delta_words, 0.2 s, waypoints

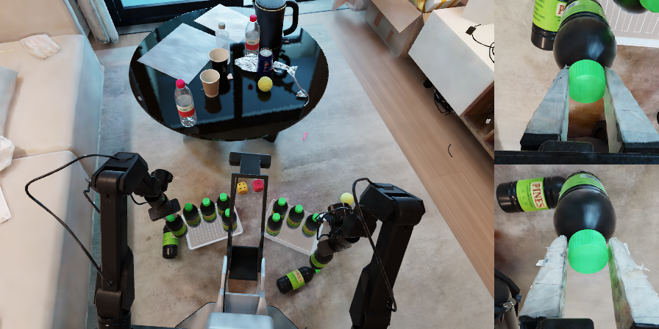R 313 1036 282, -4 100 7, 95 1 30, 30. L -277 1050 407, 5 100 0, 91 -5 41, 30. Camera 1309, 2 85 53, 100 -2 0

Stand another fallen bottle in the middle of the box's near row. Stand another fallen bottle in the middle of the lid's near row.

R left 33 up 5 away 40 tipaway 1 cw 19 close 11 L right 36 down 7 near 12 tipaway 1 cw 21 close 11
